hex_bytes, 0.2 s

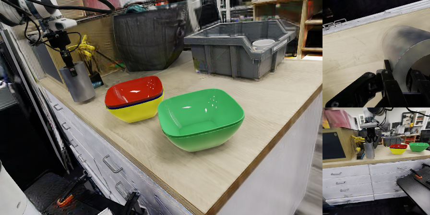R -424 208 824, 0 100 -1, -43 1 90, 22. Camera 356, -10 48 87, 98 20 0

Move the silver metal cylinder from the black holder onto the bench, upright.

7FE8007B5800800800FF1
